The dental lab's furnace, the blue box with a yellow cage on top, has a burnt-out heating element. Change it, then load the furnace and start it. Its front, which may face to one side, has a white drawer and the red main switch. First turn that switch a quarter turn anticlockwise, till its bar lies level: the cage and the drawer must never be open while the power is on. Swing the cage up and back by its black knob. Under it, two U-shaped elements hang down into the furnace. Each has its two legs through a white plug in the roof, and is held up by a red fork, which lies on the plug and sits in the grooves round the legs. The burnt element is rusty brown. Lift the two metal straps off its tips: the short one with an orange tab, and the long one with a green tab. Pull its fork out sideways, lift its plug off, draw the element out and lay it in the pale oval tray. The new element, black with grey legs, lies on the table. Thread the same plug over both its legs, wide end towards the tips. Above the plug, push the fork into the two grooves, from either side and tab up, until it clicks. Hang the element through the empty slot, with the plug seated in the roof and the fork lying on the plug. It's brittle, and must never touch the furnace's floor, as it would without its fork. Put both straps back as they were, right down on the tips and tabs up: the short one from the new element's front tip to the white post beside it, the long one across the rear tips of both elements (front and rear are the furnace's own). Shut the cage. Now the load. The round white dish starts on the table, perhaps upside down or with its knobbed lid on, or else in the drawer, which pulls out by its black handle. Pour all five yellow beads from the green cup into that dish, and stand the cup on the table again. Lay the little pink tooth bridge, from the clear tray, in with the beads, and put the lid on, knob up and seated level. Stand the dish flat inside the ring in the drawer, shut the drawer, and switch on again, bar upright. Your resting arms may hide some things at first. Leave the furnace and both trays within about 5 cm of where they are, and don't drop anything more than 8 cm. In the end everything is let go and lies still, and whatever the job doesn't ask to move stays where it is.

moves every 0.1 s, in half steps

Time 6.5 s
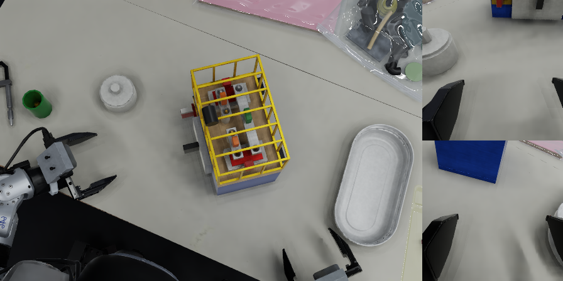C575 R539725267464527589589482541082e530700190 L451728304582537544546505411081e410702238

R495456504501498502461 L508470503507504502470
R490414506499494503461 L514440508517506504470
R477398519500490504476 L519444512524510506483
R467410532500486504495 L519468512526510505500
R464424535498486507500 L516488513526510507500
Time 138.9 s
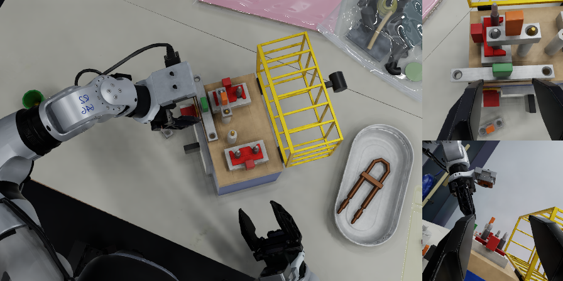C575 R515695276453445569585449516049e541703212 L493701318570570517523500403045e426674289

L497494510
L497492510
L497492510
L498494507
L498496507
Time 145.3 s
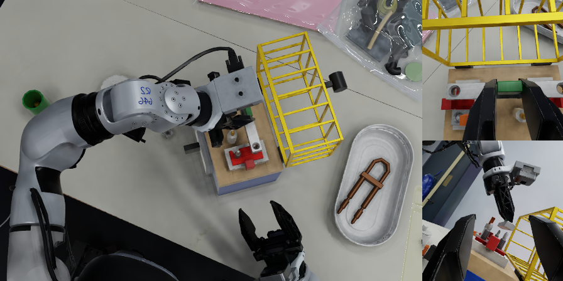C575 R515695276453445569585449516049e541703212 L515691313569570518525501403019e445667294

L503496501
L503496503
L503496501
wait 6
L503506501
L503510501
L503518501
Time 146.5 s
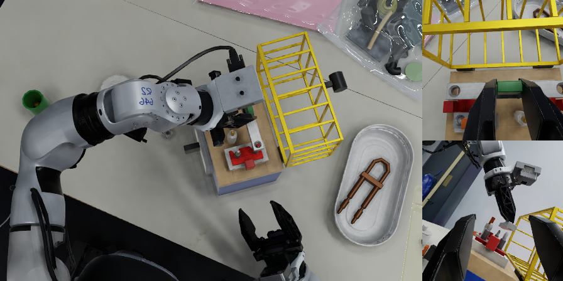C575 R515695276453445569585449516049e541703212 L515691313569569519525502403019e445667294

L500522500
L501522497
L501520497
L501520497
L499520498
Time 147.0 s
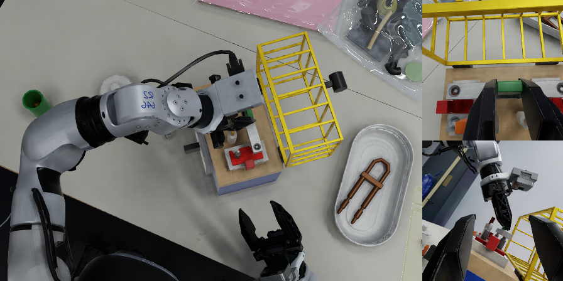C575 R515695276453445569585449516049e541703212 L515695313569570519525502403019e445669294

L499516498
L501510497
L500506500
L499504498
L499504498
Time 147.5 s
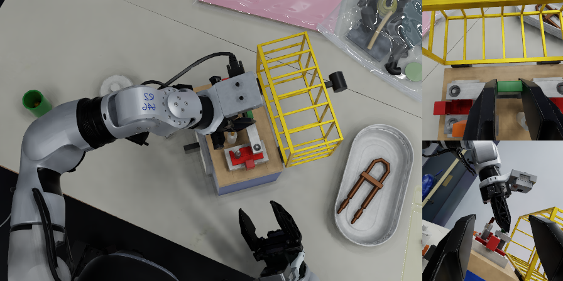C575 R515695276453445569585449516049e541702212 L516696313569569519525502403019e445670294

L499504498
L499504498
L499504498
L499504498
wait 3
R511474513487504501490 L499502498500500500514
R523450526477510500490 L499502498500500500514
R523444527474512504495 L500502500500500500511
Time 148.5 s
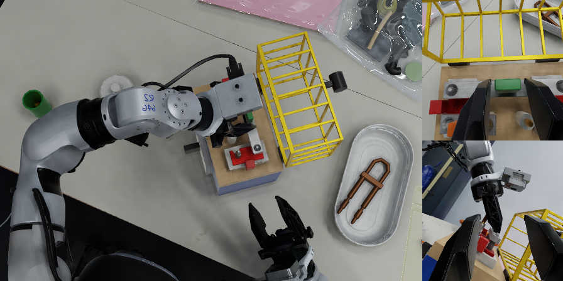C575 R518690278455452575584448517040e547696210 L515697313569570518524501403031e444670294

R522444536472510511500 L501496502
R527442543468508512500 L501496502
R523452538472506511500 L501496502
R525456542470500516500 L482480498
R529456549465496520500 L465464492
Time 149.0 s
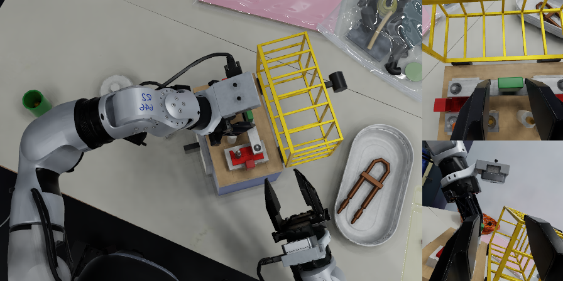C575 R523680286460465585587457523040e554682210 L515697313569569519525502403031e444670294

R535456553459494522500 L457468478
R536466550458492525500 L460482468
R533476543462492523500 L451506478499498492500
R533482537467492519500 L439524491499492487500
R529486530472492515500 L444522500502490484500
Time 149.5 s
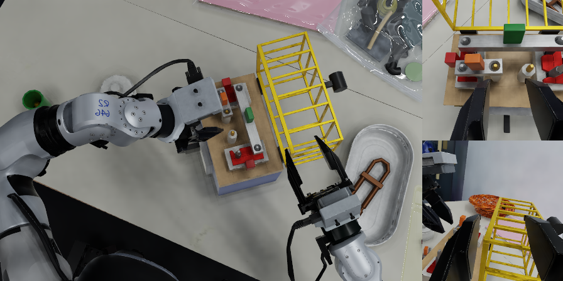C575 R530673296457487589589481541040e557668213 L501697311570568523530500405031e430673291

R530484529475494514500 L454524503506490483500
R532482528475494512500 L454534509507486480500
R532482526476496509500 L454536513510484481500
R532484526476496509500 L461534515512484481500
R533486526475496512500 L461538517514482482500
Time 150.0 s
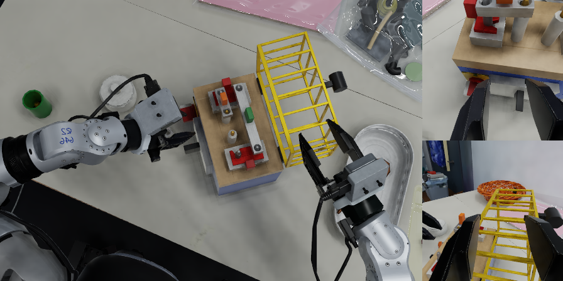C575 R535672302452502588588499548040e557665216 L489708313573559534543498410031e416681281

R533484526476498511500 L463540516513484482500
R533488524475498512500 L461540515515486484500
R533490524475500512500 L459544516515486484500
R532492522475500514500 L457546516514486486500
R532498522473502514500e500510534 L455544517515486488500
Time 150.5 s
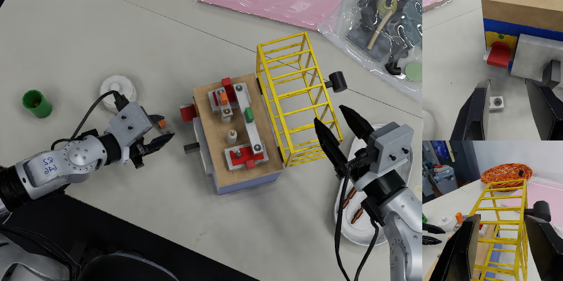C575 R540672307449515584585518549040e557664222 L479720316574548547555499416031e408687270

R530500523473504514500e499510537 L452548514512488491500
R529494521477506513500 L452550510510490492500
R532492522476508516500 L470530505507496495500e496520474
R532500526471510520500 L487512499
R530510527467514525500 L497502497
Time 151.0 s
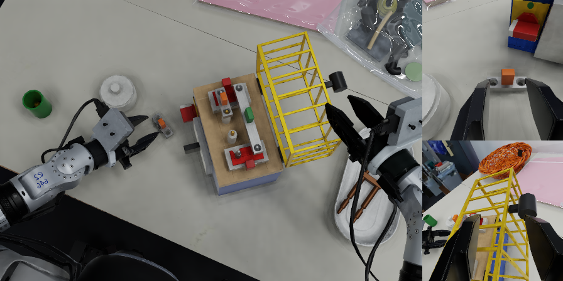C575 R544674312448526581583539540040e556665231 L472726319573542555560500420031e407691264

R527516526466516528500 L500502494
R518518530471516526500 L499504492
R508512533479514523500 L499504492
R504510528486512518500 L502502493
R501500525494508511500
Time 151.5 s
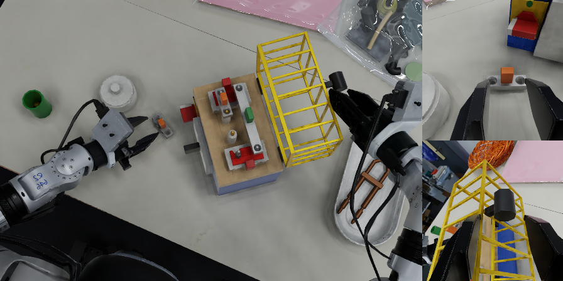C575 R546681318451535580578559522040e553665241 L472727318573542554560500420031e407691264

R495494521
R493490520e491508521
R494490517e492508518
R494490517
R495494515
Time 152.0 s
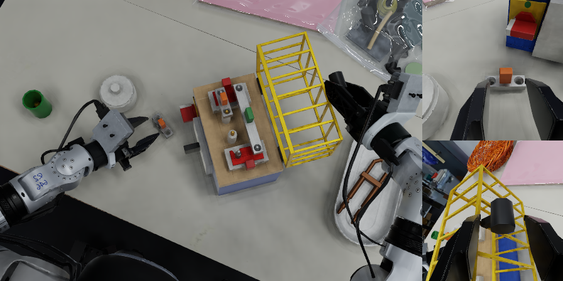C575 R545681322452534581577560521040e552667244 L472726318573542554559500420031e407691264

R493494515
R491492510
R492492507
R493492503
R493492503
R493492503
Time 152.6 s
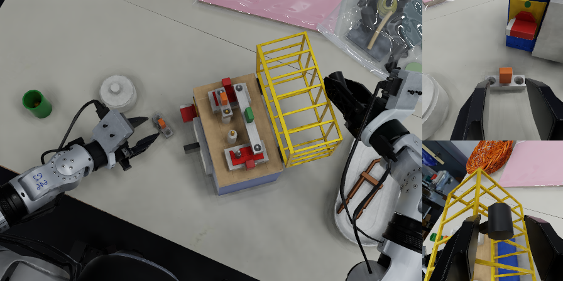C575 R545682323452534581577560520040e551667246 L472727318573542554559500419031e407691264

R493492503
R493492503
R494494502
R496496501
hold
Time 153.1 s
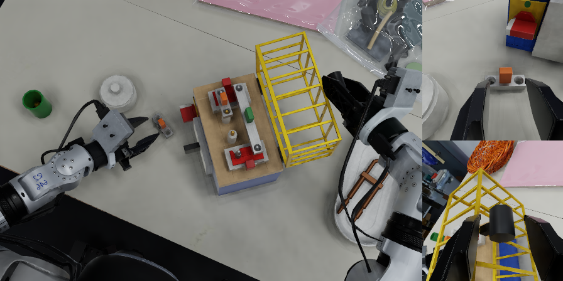C575 R544681323452534581577560521040e551666246 L472727318573542554559500419031e407691264

hold
L504510505
L510520509
L514522514
L514518514
L513514512
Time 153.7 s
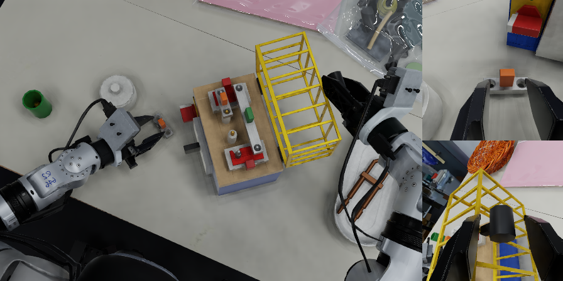C575 R544681323452534581577560521040e551666246 L474730319573542554559500419031e409694265

L507510508
L508508505
L511506506
L514506510
L512508510
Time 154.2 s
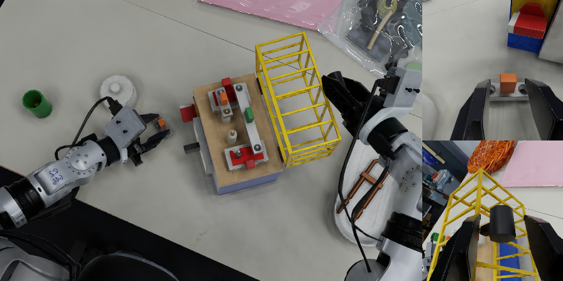C575 R544681323452534581577560521040e551666246 L477731321573542554559500419031e411696266

L509506507
L506502504
hold
hold
L503498501
L503498501
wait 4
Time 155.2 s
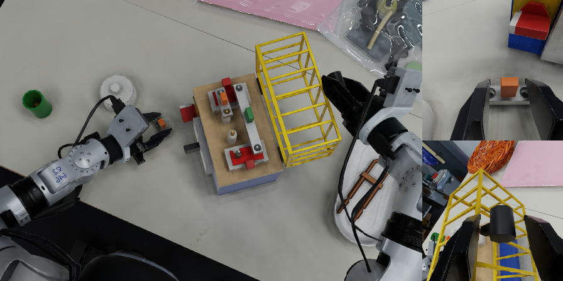C575 R544681323452534581577560521040e551666246 L477732322573542554559500419031e412697267

L502500499500502500468
L500500500500502500468
L500500500500500500482
L500500500500500500487
L500500500500500500487
L500500500500500500487
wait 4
L501474497
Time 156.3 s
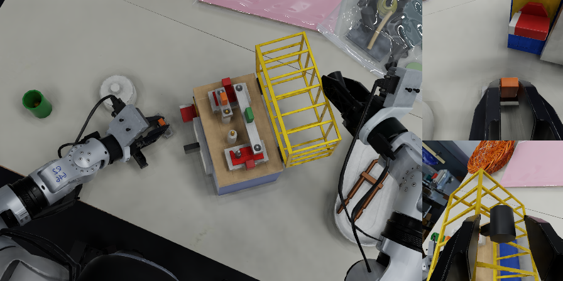C575 R544681323452534581577560521040e551666246 L478732322573542553559500419013e413697267

L503446497500502500490
L515410484499510498490
L528390472497516499490
L545382461497522497490
L556384455497524497490
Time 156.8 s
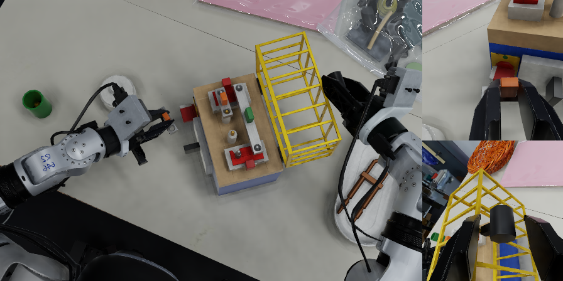C575 R544681323452534581577560521040e551666246 L483711318579542546549502413013e410686272

L563394452495524498490
L565402452496524500490
L576416452494524502490
L582428452493522505490
L567468462494516507490
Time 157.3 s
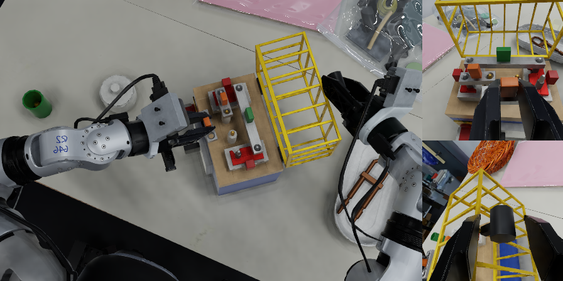C575 R544681323452534581577560521040e551666246 L501688307587540529531503405013e419680284

L541504478495506508490
L525516493498500505490
L524506495501500502490
L519502499503502501490
L518500502
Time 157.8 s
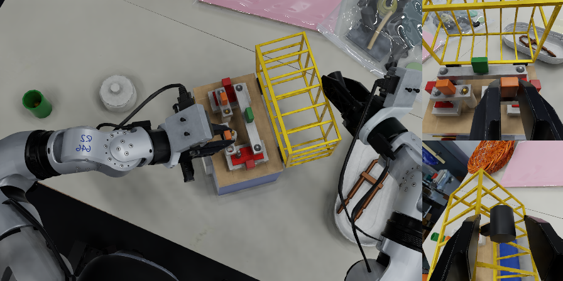C575 R544681323452534581577560521040e551666246 L507690303587543525527502404013e426680288

L514500503
L516498502504500500490
L514498503
L512498504
L507498506
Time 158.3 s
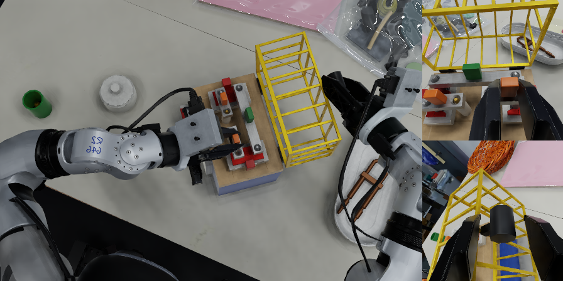C575 R544681323452534581577560521040e551666246 L511690302587543524525503403013e429681289

L503496507
L501494508
L501494508
L500494506
L500494506
L502496506
L501496504
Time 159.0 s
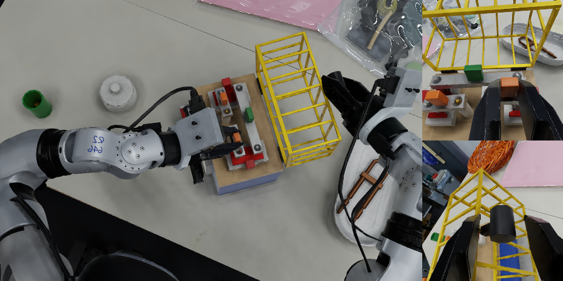C575 R544681323452534581577560521040e551666246 L511690302587543525526504404013e429681289

L501496502
L500498500
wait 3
L499506498
L497510499498502501490
L500516500
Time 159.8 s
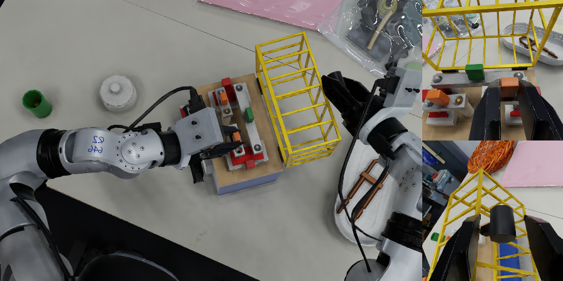C575 R544681323452534581577560521040e551666246 L511691303587543525526504404013e429681289

L500518500
L501522502
L500520500
L502518499
L501518497
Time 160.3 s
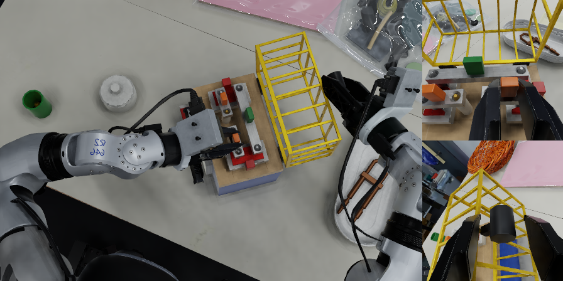C575 R544681323452534581577560521040e551666246 L511694303587543525526504404013e429683288

L501516497
L501510497
L501506497
L499504498
L499504498
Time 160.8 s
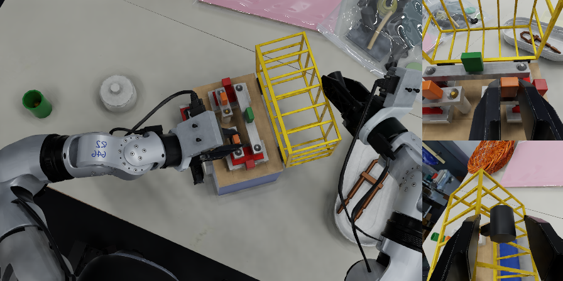C575 R544681323452534581577560521040e551666246 L511695303587543525526504404013e429684288

L501504497
hold
hold
hold
hold
R502500499500500500472 L499502498500500500516
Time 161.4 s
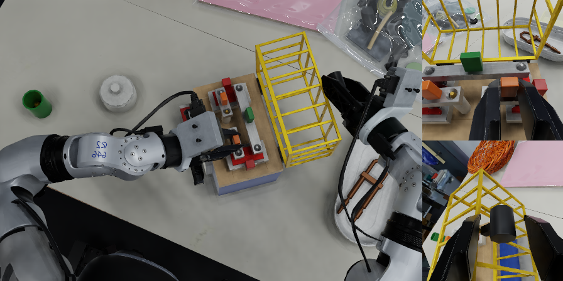C575 R544681323452534581577560521040e551666246 L511696303587543525526504404013e429684288

R504498499500498500472 L500502500500500500516
R504500499500500500484 L500500500500500500513
R509504501499502498490
R508504499499502498490 L476490494
R508504499499502498490 L453478488
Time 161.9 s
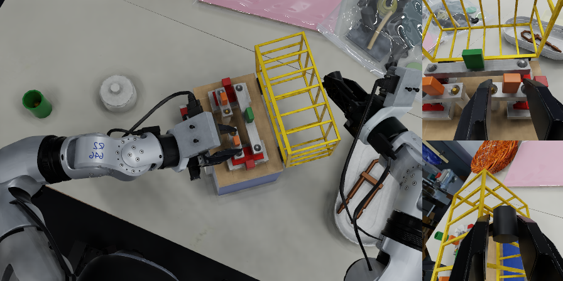C575 R543680323450533580576561523023e550666246 L508695303586543526527505404028e426684287

R490494495498494494490 L431484488
R470482490495484491490 L426492492
R458476486495478491490 L432498496
R451478484495476493490 L454516503502504495500
R446480482494474496490 L471536507503504492500
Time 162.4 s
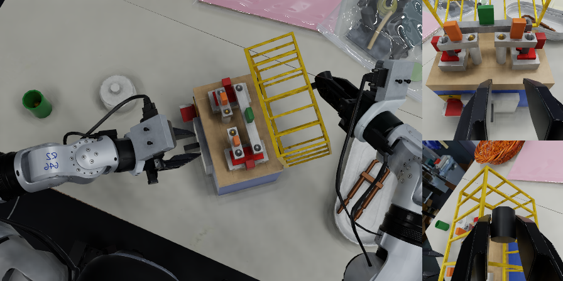C575 R538677322445539574578557528021e549662248 L493699302586545524526501404028e411681277

R436478479494470496490 L476554511504502494500
R432482479494470496490 L474562516505500496500
R427486477495468498490 L473568514
R424488475493468498490 L473570514
R415496475492464497490 L485572516
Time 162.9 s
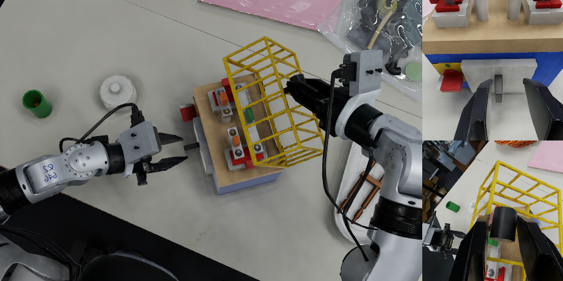C575 R527673319435545562575554539024e547658250 L488714304587542524527500404028e409687271

R408504471492460495490 L496576517502502499500
R428506478494470496490 L498556511
R429516478492470497490 L512540510
R422522476492466495490 L531526509
R436520479492472495490 L527518505
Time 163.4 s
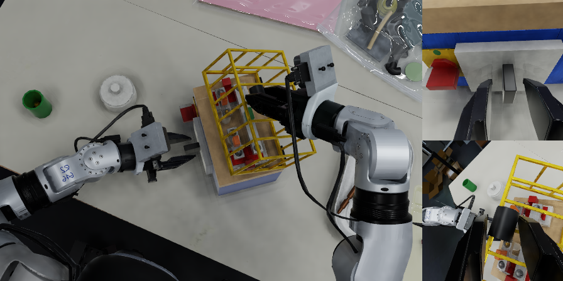C575 R512675314425549544566554553027e545658253 L491724307588541523525501403028e413694271

R444526483493474494490 L507514502
R452528486495476493490 L497506499
R447532484495474493490
R467522491498484494490
R476518494498488494490
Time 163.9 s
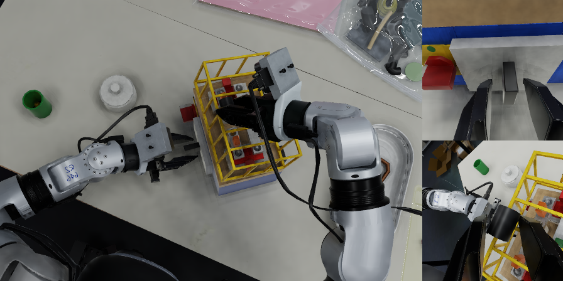C575 R502679311421553530559554560028e542658256 L492725307588542524526501403028e414695271

R476520494498488494490
R474522495498488494490
R479518495500488496490
R481516496500490496490
R484514498501490497490
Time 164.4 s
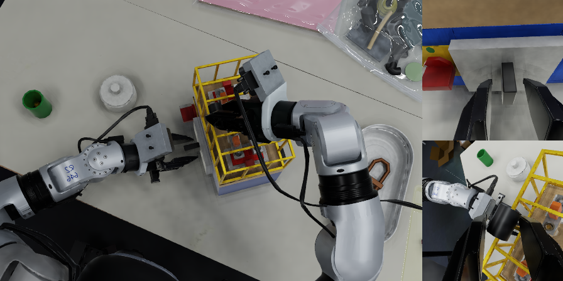C575 R498682310420556523556553563029e540659258 L492725307588542523525501403028e414695271

R482514498499490498490
R482514498499492498490
R487510499499494498490
R492504501
R494502500
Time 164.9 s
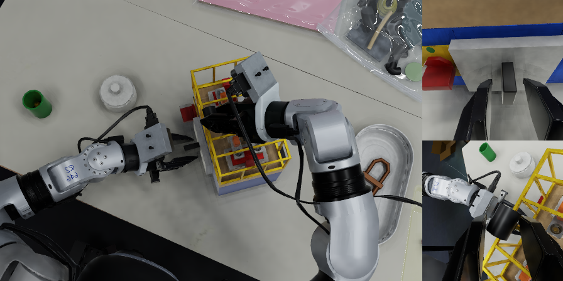C575 R497684309420557520554554565029e539659258 L492725307588542523525501403028e414695271

R494502500
R494502500
R494502500
R494502500
R494502502
R496502501
R496502501
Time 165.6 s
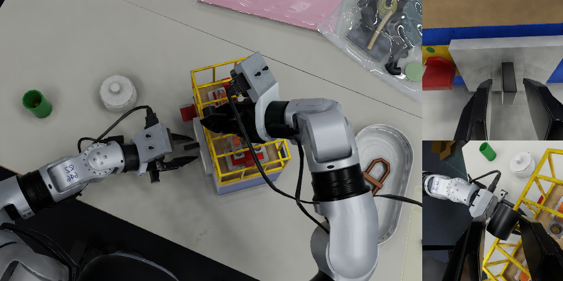C575 R497684309420557520554553565029e539659259 L492725307588542523525501403028e414695271

R496502501
R496502501
R496502501
R496502501
R496502501
R496502501
R496502501
R496502501502500499514 L500500500500500500477
R496502501502500499508 L498500501502500499477
L499500503502500499489
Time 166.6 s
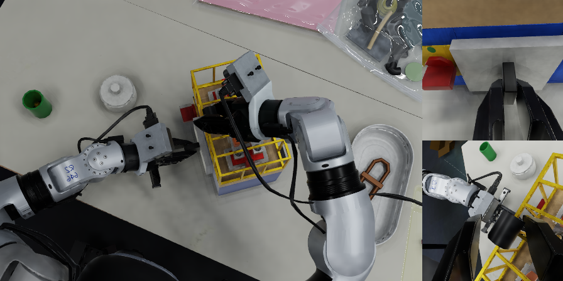C575 R495685310421557519553551568037e538659259 L492725307587542524526501403010e414695271

R508500499
R529484491 L486500497
R548468486 L469500492
R556474479 L460500490
R552488474 L460500490
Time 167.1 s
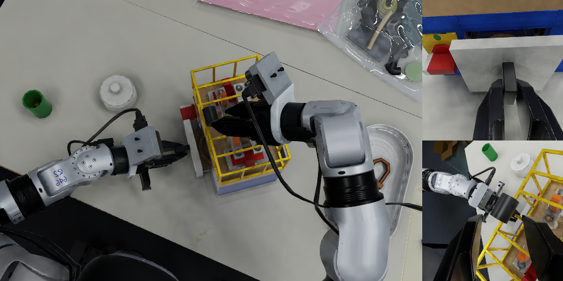C575 R502680307420556520553553566036e542657256 L487725306588542524526502403010e410693269

R561502470496508491500 L464500490
R567510468495512487500 L469500492
R573514468494516485500 L472500494
R573520468494516485500 L472502494
R573522468494516485500 L472502494
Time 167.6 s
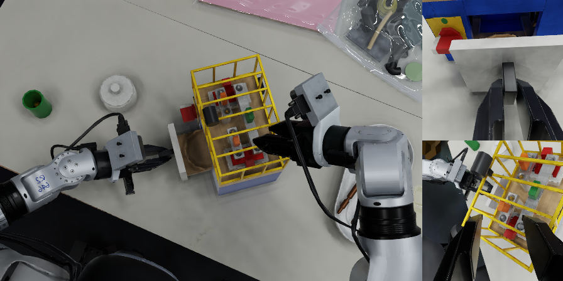C575 R518681300427563528564549559036e549655246 L480725304588541524525502403010e406689265

R573524468494516485500 L472502494
R573528468497518486500 L470502494
R574532470497516486500 L469502492
R567532472498514488500 L472502494
R545522483498510490500 L480502497
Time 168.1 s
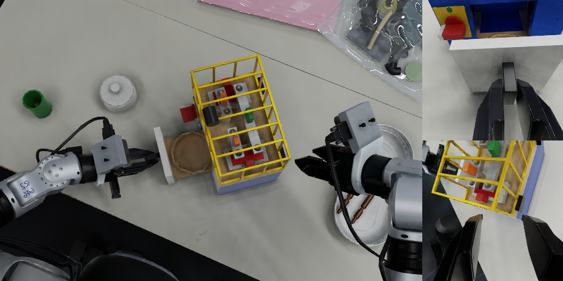C575 R533686294436569534575544550036e553656237 L475725302588541524526502403010e404686262

R539522483497510493500 L484502498
R537520486499508492500 L484502498
R539520485499508492500 L482502498
R532518488498506494500 L484502498
R525516488498506494500 L487502499
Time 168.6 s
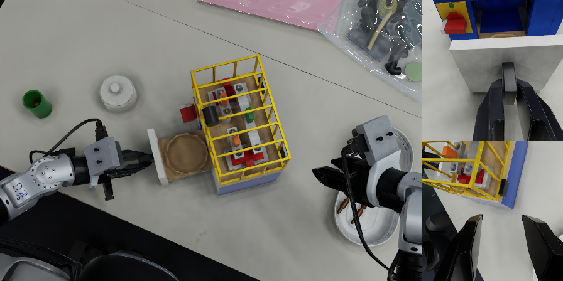C575 R540689291441572538579541545036e555656233 L472725302588541524525502403010e403685261

R522514490498506494500 L489502498
R522512490499506496500 L491502499
R519512493 L491502499
R521512492499504496500 L491502499
R521512492498506494500 L489502500
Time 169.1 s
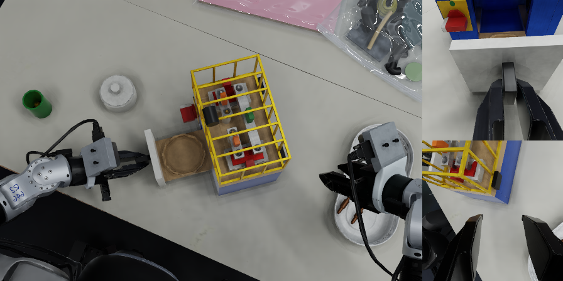C575 R543691290444573539581539543036e555657231 L470725301588541524526502403010e402684261

R517508494499506496500 L491502499
R511508496 L494502500
R507506497 L496502500
R506504498 L496502500
R505504496 L496502500
